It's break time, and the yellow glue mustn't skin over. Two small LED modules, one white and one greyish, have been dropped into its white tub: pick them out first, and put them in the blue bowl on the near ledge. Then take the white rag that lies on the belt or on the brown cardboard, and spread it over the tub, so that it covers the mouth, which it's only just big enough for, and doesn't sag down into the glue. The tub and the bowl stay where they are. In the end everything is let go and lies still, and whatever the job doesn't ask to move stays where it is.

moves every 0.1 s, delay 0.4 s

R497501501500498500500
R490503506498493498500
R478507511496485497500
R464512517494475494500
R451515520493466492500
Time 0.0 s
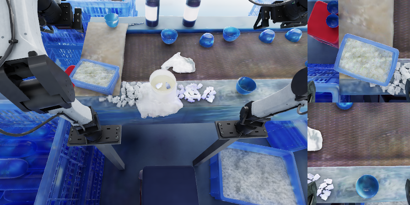C559 R609593388499588548600498506098 L430595377496590544600501508098

R438517519493458490500
R427520515493451488500
R417525508493446487500
R411529498493443486500
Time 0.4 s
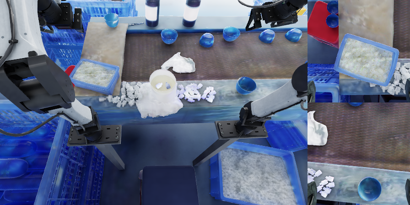C559 R600596392494590543597496523098 L430595377496590544600501508098

R406532487493440485500
R405535475494439485500
R408537463494438485500
R415537453495440485500
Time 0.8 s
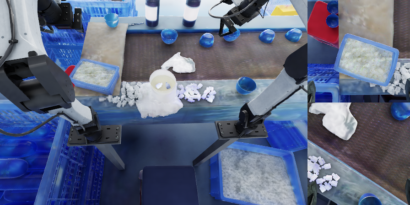C559 R570606397484595527566490575098 L430595377496590544600501508098

R424536447496443486500
R435534444496447487500
R448531445497453488500
R461527451497460489500
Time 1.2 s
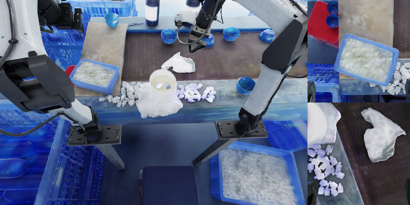C559 R539617388485598512513490599098 L430595377496590544600501508098

R475521460497469490500
R488513474498479493500
R499506486498488494500
R506502494498494495500
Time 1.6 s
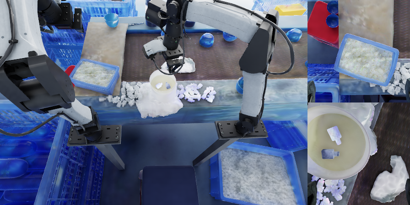C559 R515629369492600503458493590098 L430595377496590544600501508098

R507501497498497496500
R507502497498498495500
R507502496498498495500
R507502496498498496500
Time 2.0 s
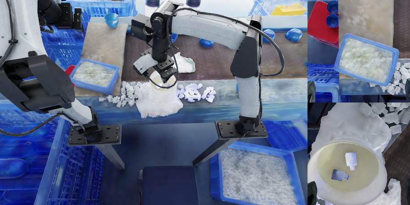C559 R508633361495600502438495579098 L430595377496590544600501508098

R506503496498499496500
R505502497498499497500
R503502498
hold
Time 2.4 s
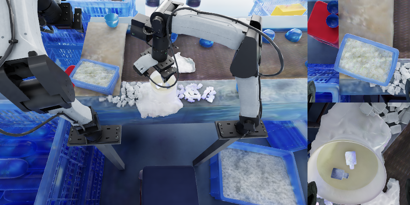C559 R509633360497600502437496578098 L430595377496590544600501508098

hold
hold
hold
hold
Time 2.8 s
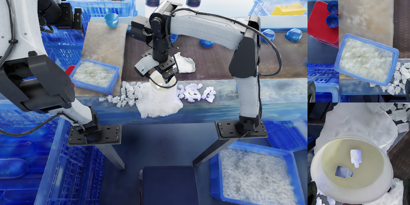C559 R510633360500600500437500577098 L430595377496590544600501508098

hold
R499500500500500501460
R499500500500500501460
R499500500500500501460
R499500500500500501478
R499500500500500501488
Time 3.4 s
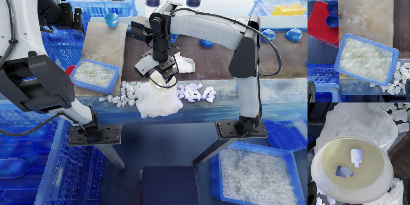C559 R510633360500600500436500577079 L430595377496590544600501508098

hold
hold
hold
hold
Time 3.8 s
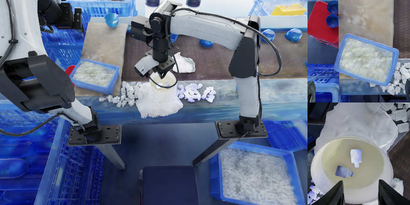C559 R510633360500600500436499577038 L430595377496590544600501508098

R503513496
R504524494
R504527493
R498513498502501503500
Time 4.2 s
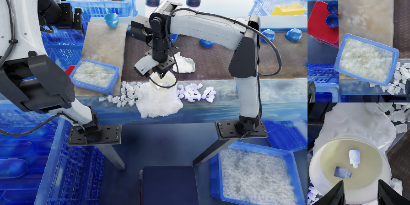C559 R510633360499600501436499577038 L430595377496590544600501508098

R493505501503501506500
R492502502503501506500
R494504500502501505500
R495504500502501504500
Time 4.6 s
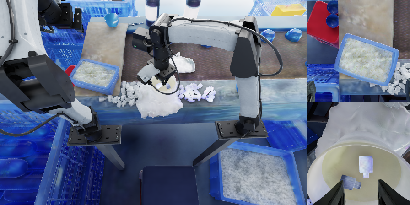C559 R513644358505600498436505577038 L430595377496590544600501508098

R496503500502501503500
R496502500502501503500
R496502500502501503500
R497503500
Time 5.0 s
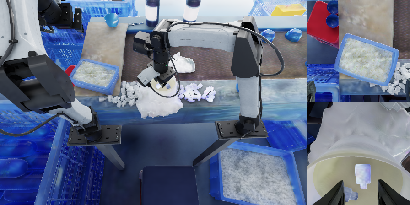C559 R512648359502600499436502577038 L430595377496590544600501508098

R498502499
R498499499
R498499499
R498499499
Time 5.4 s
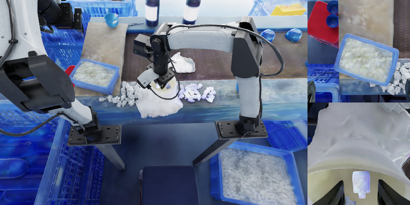C559 R512650359501600499436501577038 L430595377496590544600501508098

R498499499
R498499499
R498499499
hold
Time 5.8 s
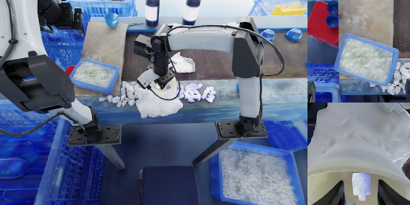C559 R512651359500600500436500577038 L430595377496590544600501508098

hold
hold
hold
hold
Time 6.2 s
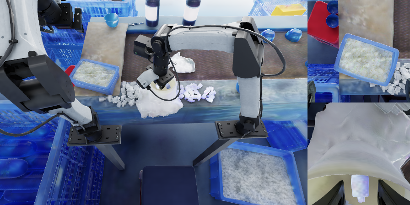C559 R511651359499600500437499578038 L430595377496590544600501508098

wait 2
R501499500500500499495
R501499500500500499495
R501499501500500499490
R501499501500500499490
R502499502500500499490
R501499502500500500490
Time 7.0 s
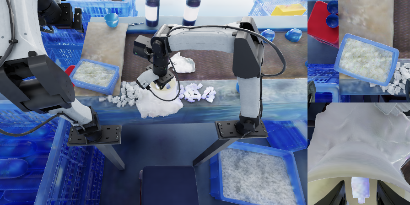C559 R511651358499600501437499578033 L430595377496590544600501508098

R501499502500500500490
R500499502500500500491
R500499501500500500492
R500499501500500500495
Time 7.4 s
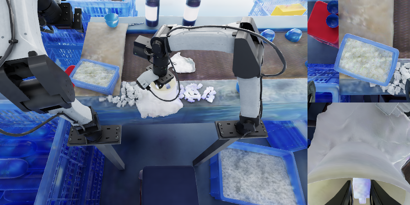C559 R511651358499600500437499578018 L430595377496590544600501508098

R499499501500500500495
R498480501500500501505
R499462501
R505451507500504500500
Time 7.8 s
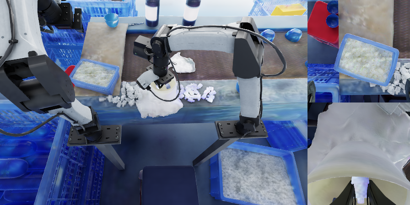C559 R511651358500600500437500578016 L430595377496590544600501508098

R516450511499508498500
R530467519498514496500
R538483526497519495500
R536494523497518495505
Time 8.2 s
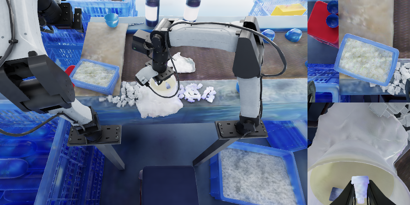C559 R509640359496600502437496578016 L430595377496590544600501508098

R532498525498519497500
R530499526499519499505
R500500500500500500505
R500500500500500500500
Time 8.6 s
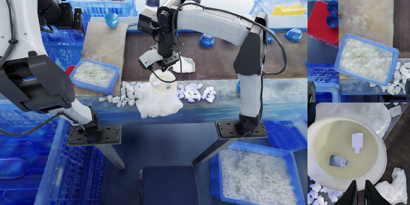C559 R516632367498600501448498585010 L430595377496590544600501508098

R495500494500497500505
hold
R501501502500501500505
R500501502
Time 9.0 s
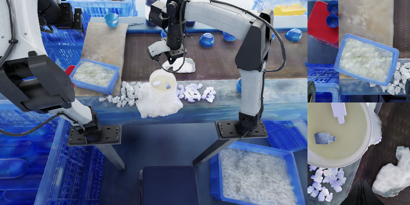C559 R522632374500600501460499592002 L430595377496590544600501508098

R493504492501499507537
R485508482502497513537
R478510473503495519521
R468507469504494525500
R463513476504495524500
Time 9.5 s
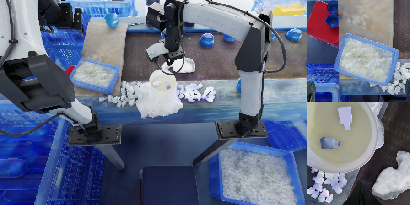C559 R521632373499600501458499591016 L430595377496590544600501508098

R464520486503497520500
R468522494502499515500
R474522498501500511500
R479518499500500508500
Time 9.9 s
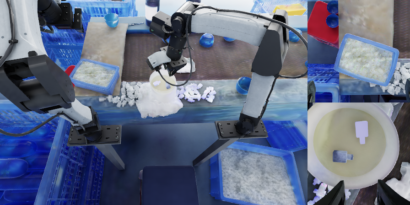C559 R519636363485599503454491588037 L430595377496590544600501508098

R483517499500500506500
R487517498499500504500
R490520496498500502500
R491521495
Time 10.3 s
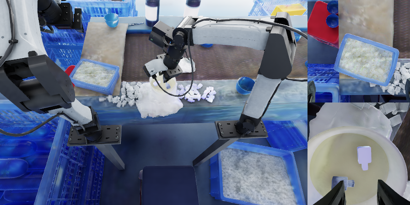C559 R514641362477597505454485587037 L430595377496590544600501508098

R491522494
R492522494497499501500
R492522494
R493519495
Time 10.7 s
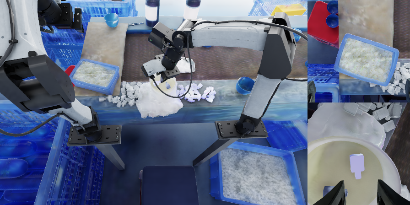C559 R511643363473596507455481587037 L430595377496590544600501508098

R494516495
R495514494
R496513494
R496513493
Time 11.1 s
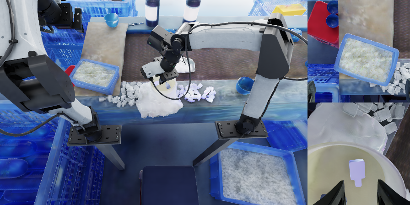C559 R510646363473596506455481587037 L430595377496590544600501508098

R497513493497500500500
R497512494
R498507496
R498502499
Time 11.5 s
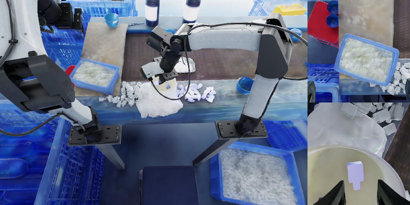C559 R510647363472596506455481587037 L430595377496590544600501508098

hold
hold
hold
hold
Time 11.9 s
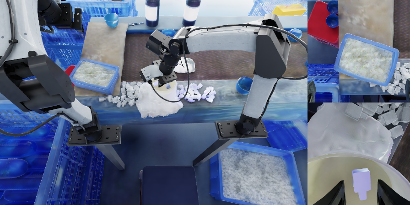C559 R509649362472596504455483587037 L430595377496590544600501508098

R501501500500500499495
R501501499500499499495
R501501500500499499490
R501501500500500499490
R501501500500500499490
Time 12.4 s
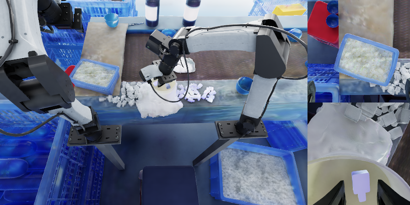C559 R509649362472596504455483588036 L430595377496590544600501508098

R501500501500500499490
R501500501501500499490
R501500502501500500492
R501499502501500500492
